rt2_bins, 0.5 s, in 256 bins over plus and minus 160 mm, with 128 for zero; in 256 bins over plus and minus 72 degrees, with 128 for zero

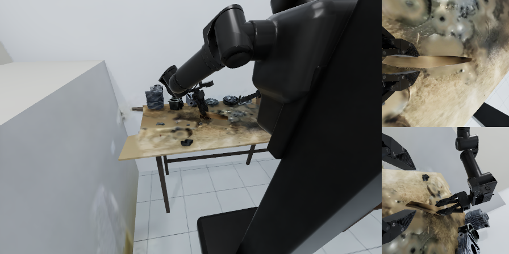R 359 -41 185, -3 94 -33, 84 -16 -53, 84. L 439 177 69, -26 -35 -90, -80 60 0, 30. Camera -447 413 555, 82 -12 -55, -15 -99 0

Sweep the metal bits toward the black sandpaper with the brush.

0 128 128 128 128 128 128 44 128 128 123 128 128 128 188
